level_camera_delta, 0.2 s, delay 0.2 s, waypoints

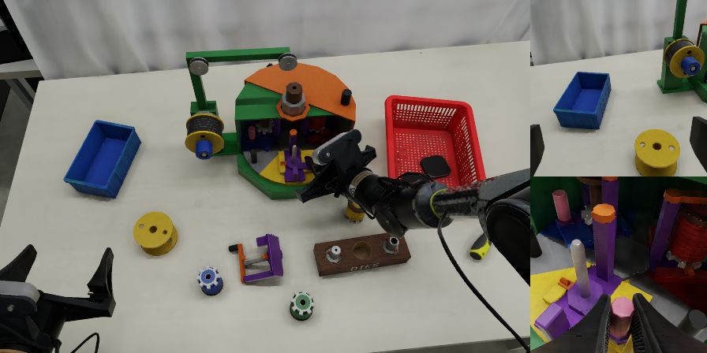R 82 637 412, -48 50 73, 83 0 55, 13. L -280 517 180, 3 27 96, 100 3 -4, 99. Camera 716, -2 86 51, 100 2 0

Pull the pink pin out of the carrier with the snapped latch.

R500466500500500500491 L500500500500500500500
